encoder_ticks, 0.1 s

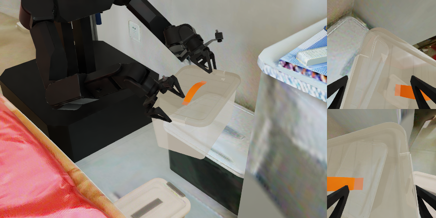R joints -55 12 31 -75 -51 -16 69, 642 -62 490, 58 49 -64, 35 -87 -35, 100. L joints 51 -17 -39 99 30 82 -72, 574 179 505, 79 1 -61, 42 -74 53, 100. Camera 1434 -793 1263, -61 53 -59, 65 76 0
1419,2183,2399,1195,1463,1864,2828,100,2633,1855,1601,3176,2394,2981,1232,100

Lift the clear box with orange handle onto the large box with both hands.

1375,2113,2430,1264,1453,1913,2805,99,2608,1854,1641,3192,2402,2966,1258,99
